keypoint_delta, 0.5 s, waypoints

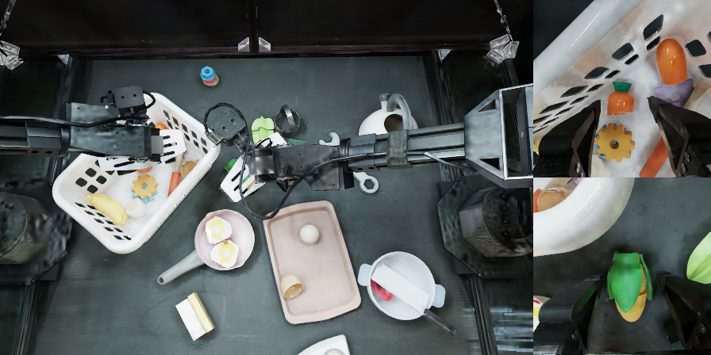R -54 676 229, -39 88 25, 68 9 73, 58. L -253 667 255, -29 92 27, 92 20 34, 54. Camera 701, 0 95 31, 100 0 0

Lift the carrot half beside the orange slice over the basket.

R500505500530505530474497470 L496509500457490485535506514
